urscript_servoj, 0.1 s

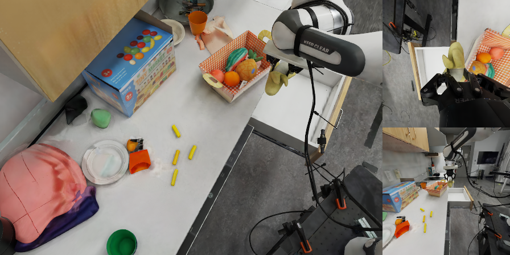R joints 20 21 -41 -102 16 115 44, 601 -171 149, -3 2 -100, 94 34 -2, 46. Camera 348 439 906, 34 -29 -89, -65 -76 0
servoj([0.3481, 0.3698, -0.7113, -1.7770, 0.2731, 2.0148, 0.7688])
rq_move(122)

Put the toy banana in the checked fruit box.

servoj([0.3943, 0.3271, -0.7255, -1.8357, 0.2398, 2.0752, 0.8296])
rq_move(235)
